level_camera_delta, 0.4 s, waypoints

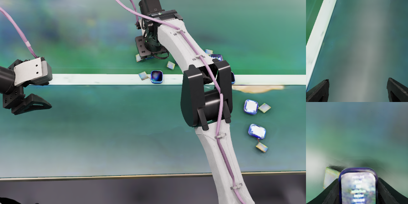R 28 681 596, -11 91 40, 95 -3 32, 39. L -241 566 341, 59 79 18, 28 1 -96, 67. Camera 715, 5 86 50, 100 -6 0

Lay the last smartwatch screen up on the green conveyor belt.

R495519490495498501490 L499499498499500500501
